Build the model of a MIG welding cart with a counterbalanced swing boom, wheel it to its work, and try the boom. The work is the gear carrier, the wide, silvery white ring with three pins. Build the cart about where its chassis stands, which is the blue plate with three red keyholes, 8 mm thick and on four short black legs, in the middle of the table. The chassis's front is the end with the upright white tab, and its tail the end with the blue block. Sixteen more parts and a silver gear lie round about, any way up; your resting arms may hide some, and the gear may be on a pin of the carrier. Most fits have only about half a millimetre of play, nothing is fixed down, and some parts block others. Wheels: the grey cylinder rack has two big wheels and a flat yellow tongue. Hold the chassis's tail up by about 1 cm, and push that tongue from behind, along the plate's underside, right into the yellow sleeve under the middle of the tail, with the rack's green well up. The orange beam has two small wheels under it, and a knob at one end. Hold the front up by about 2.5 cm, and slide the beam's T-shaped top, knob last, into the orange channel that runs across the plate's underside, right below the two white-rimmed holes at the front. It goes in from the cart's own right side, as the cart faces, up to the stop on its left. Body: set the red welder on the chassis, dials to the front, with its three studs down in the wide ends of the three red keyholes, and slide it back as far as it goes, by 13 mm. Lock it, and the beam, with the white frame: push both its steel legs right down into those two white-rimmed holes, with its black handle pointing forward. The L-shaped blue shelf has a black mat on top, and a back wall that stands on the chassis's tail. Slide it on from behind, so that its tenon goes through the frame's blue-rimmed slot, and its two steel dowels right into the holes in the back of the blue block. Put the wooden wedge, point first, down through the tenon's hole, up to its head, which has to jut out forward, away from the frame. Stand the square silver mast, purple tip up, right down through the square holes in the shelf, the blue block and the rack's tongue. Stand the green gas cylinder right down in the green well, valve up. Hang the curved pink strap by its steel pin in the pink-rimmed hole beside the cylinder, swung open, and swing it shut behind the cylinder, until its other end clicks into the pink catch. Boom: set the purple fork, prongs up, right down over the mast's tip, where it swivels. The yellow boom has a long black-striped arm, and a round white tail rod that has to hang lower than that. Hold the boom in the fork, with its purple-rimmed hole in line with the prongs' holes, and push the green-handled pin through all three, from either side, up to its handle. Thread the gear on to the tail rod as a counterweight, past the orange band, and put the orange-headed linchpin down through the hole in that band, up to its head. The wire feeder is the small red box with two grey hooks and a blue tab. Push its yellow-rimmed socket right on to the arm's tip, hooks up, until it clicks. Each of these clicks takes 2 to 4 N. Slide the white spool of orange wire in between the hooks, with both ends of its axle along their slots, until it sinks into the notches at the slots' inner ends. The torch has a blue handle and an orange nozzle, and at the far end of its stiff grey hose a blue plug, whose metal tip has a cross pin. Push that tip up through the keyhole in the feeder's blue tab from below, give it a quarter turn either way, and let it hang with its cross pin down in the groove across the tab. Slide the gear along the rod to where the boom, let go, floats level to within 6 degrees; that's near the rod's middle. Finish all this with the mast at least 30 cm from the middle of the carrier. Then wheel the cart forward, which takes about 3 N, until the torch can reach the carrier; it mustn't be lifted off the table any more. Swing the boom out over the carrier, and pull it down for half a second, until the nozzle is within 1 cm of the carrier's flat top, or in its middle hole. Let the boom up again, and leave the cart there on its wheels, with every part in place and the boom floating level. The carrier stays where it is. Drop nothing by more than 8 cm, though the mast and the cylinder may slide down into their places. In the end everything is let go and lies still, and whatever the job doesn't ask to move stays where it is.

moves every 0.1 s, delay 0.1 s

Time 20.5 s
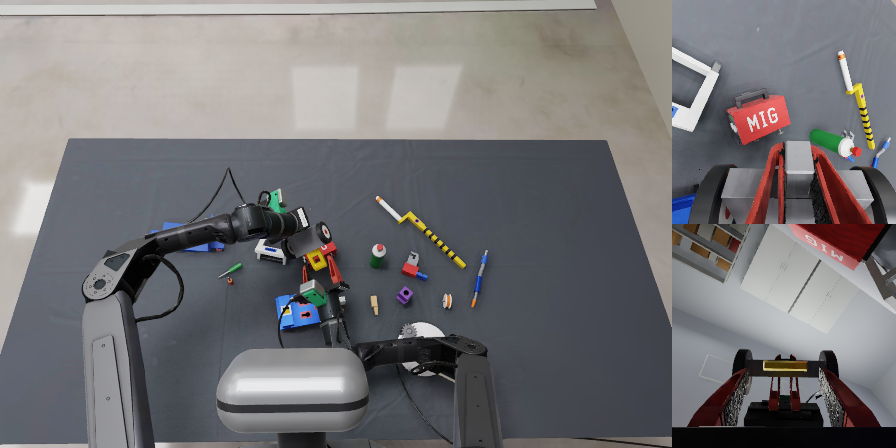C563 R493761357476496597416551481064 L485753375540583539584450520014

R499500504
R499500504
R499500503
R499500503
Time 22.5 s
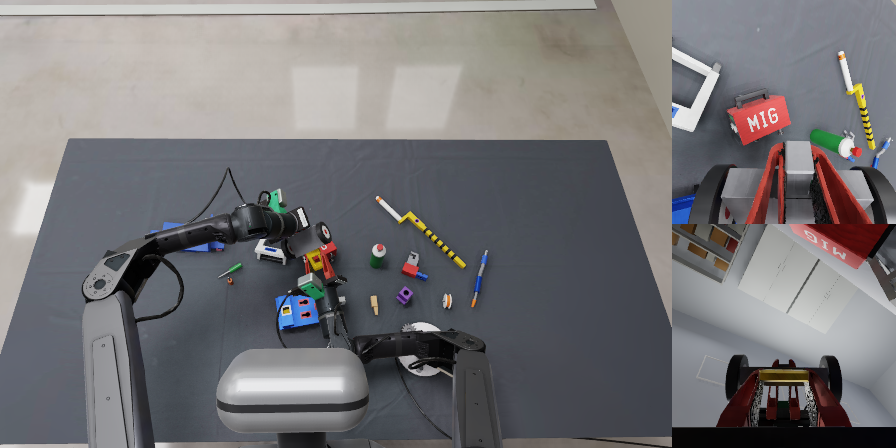C563 R492761361475497597416551480036 L485753375540583539584450520014

R501500500500500500465
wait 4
L500500500500500500524
L500500499500500500524
L499501499500500501519
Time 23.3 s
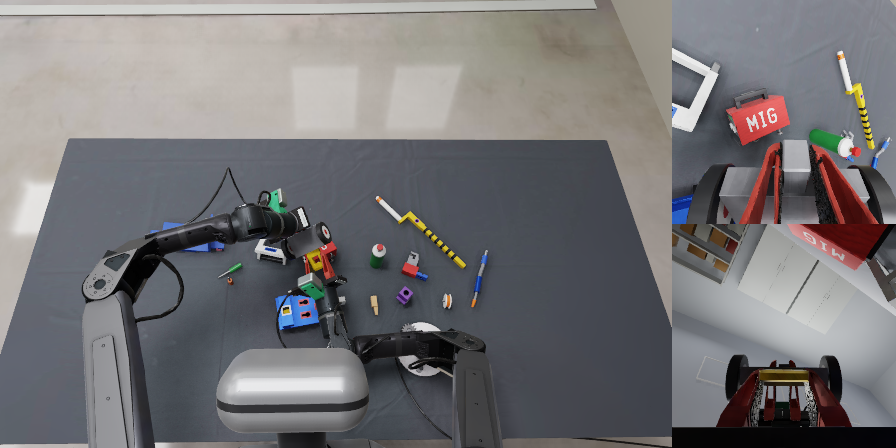C563 R492762361475498597416550479036 L485753375540583539584450520025

R500496501 L498502500
R499496501 L498501500
R500497501
R500497501
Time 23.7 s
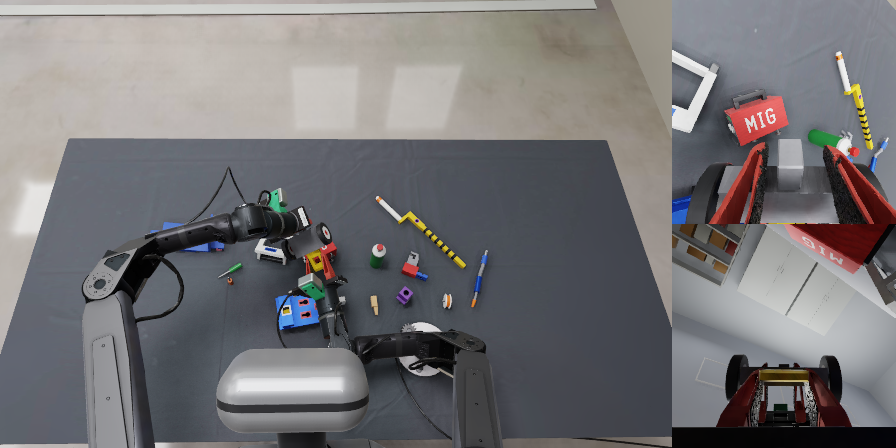C563 R492762361475498597416551479036 L485752375540583539584450520036

L497496498
L495491495
L491483493
L487479492
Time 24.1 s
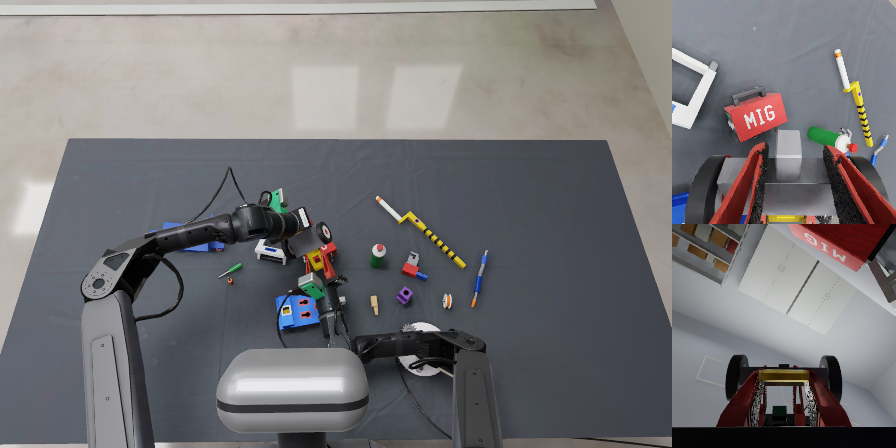C563 R492762361475497597416551480036 L486751374540583539585450519036

L485480494
L486483496
L491490498
L494495500
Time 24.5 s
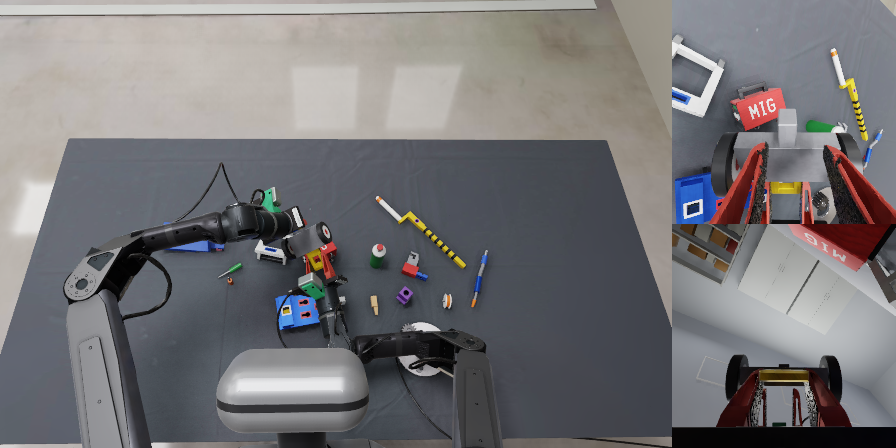C563 R492762361475497597416551480036 L482744371540583539585450519036

L497499500
L497500500
L497500500
L497500500
L498500500
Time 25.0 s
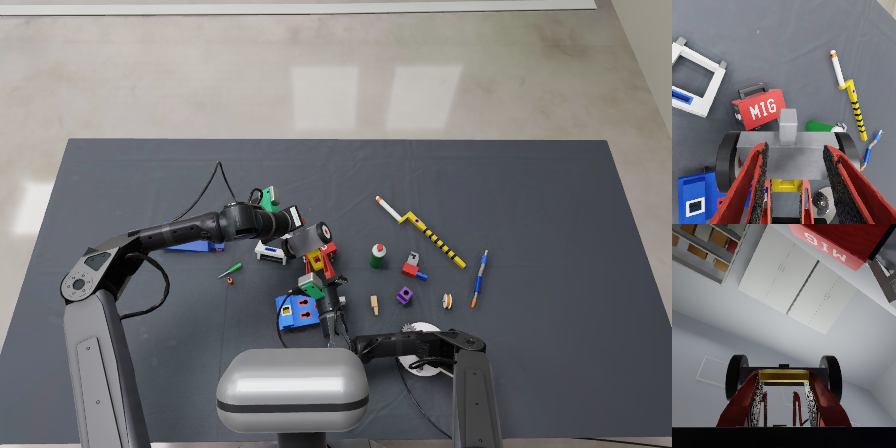C563 R492762361475497597416551480036 L482743371540583539585450519036

hold
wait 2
L496497497501503497500
L492494493502506494500
L487494493503507491500
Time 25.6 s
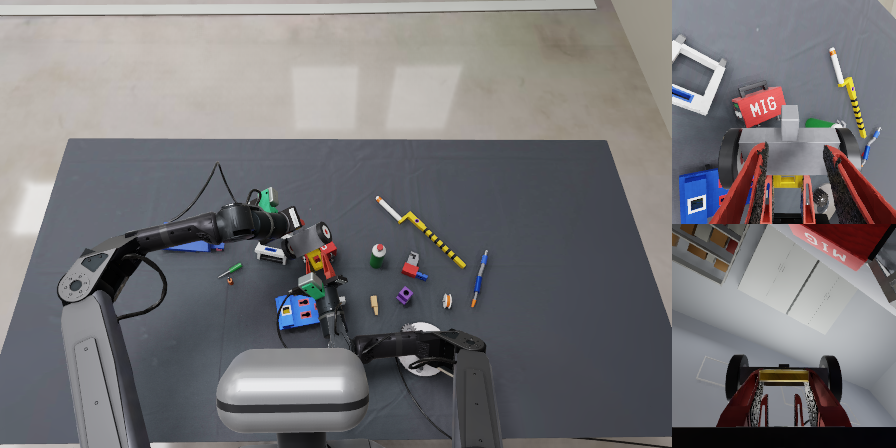C563 R492762361475497597416551480036 L481743370543582538584448517036

L484496493503507491500
L483498493503507491500
L488501495502503495500
R499500498502500498490 L488502495501503494500
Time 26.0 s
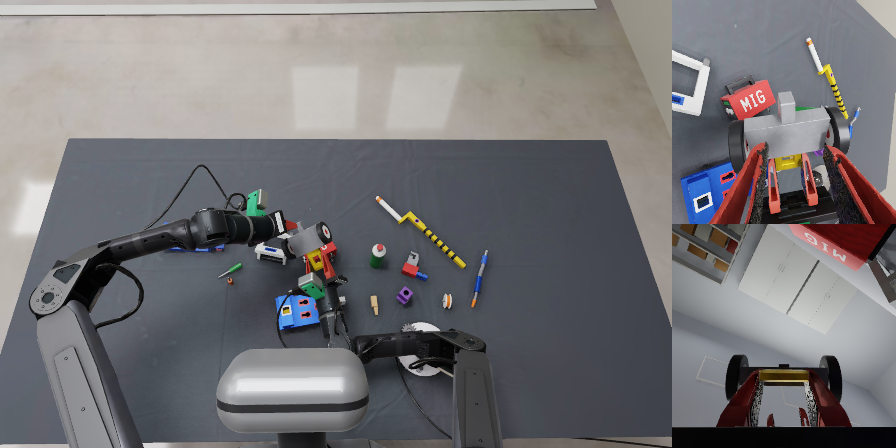C563 R492762361475497597416551480036 L477739367556574537579439505036

R498499496503499496490 L490500492503507492500
R497501494503499494490 L487501490503508491500
R498502496502499496490 L487503495501504495500
R497501495503499495490 L488503495501504494500
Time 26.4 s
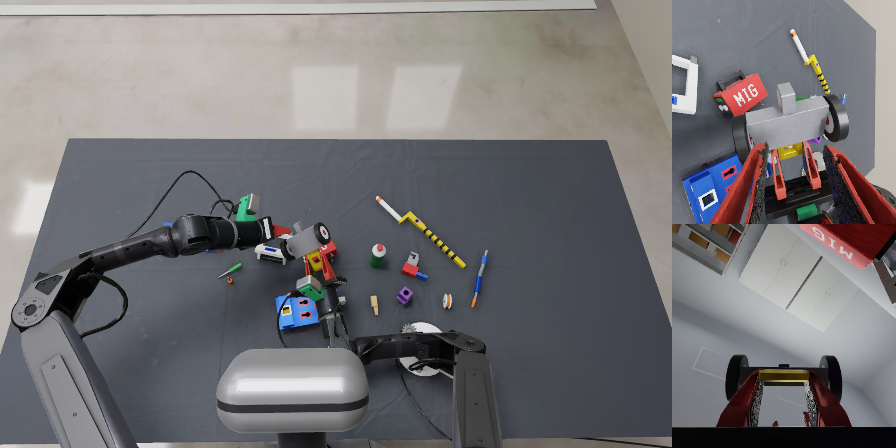C563 R491761360474494596419556481036 L474739364566567534573432495036

R495500493505498492490 L490502492503507492500
R494501491506498491490 L487504491502507491500
R497502493504499494490 L487505495500503494500
R497502493503499494490 L488504496501503494500
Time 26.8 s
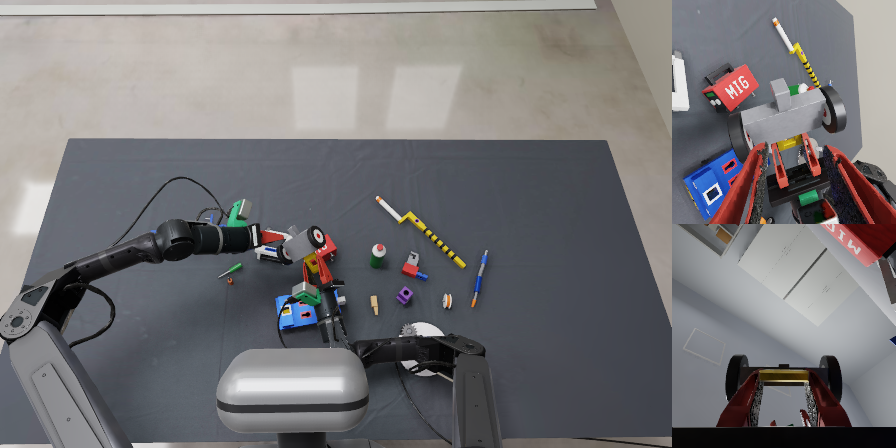C563 R490760358471490595426565484036 L471739360575559529565425485036

R495499492505498492490 L490503493503506492500
R494499491506498491490 L486505493502506491500
R496501494504499494490 L487506497500502495500
R497502494504499494490 L488506497500502495500
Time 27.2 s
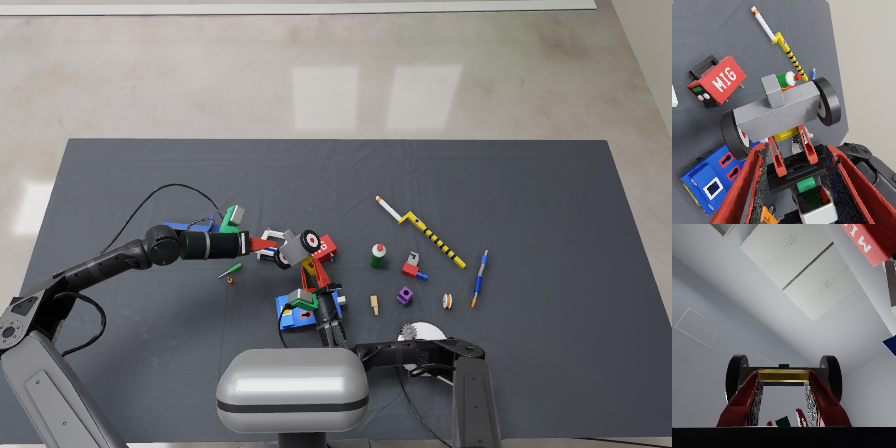C563 R488759355468486594434574488036 L468739356583551523555420476036

R496500492505498492490 L490504494503506492500
R495501491506498491490 L486506494502506491500
R496501493504499494490 L488507498500503494500
R496501493504499494490 L489507497500503495500
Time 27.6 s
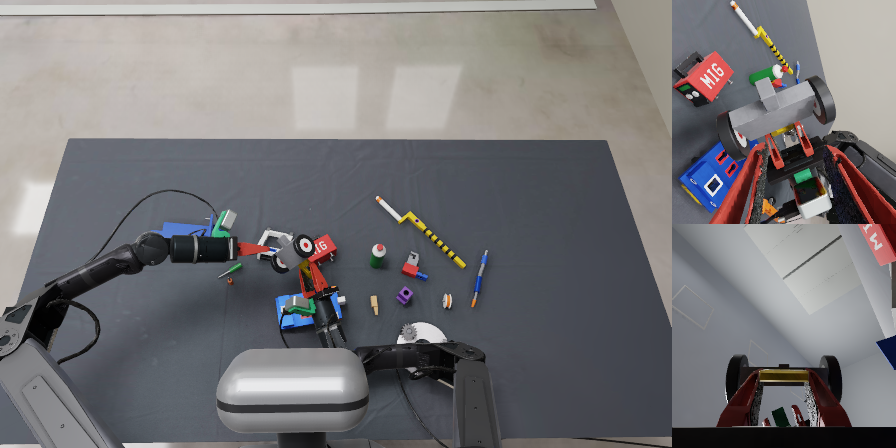C563 R487758353464482592442581493036 L464739354590541518545416469036

R495500492505498492490 L490507493502506493500
R495499491506498491490 L487508492502507492500
R497500494504499494490 L489508495500504495500
R497500493503499494490 L490509495500504495500
